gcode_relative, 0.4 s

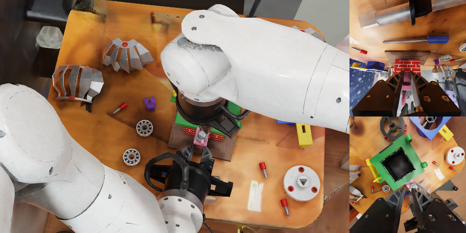R 412 -27 138, 2 -2 -100, -75 -66 -1, 18. L 393 -34 70, 81 -22 -55, 27 96 0, 12. Camera 95 19 924, 39 -1 -92, -2 -100 0

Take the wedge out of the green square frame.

T1 G91 G1 X37.1 Y15.7 Z2.4 A-3.4 B-3.3 C14.5 S16.3
T2 G91 G1 X0.0 Y0.0 Z0.0 A0.0 B0.0 C0.0 S0.0
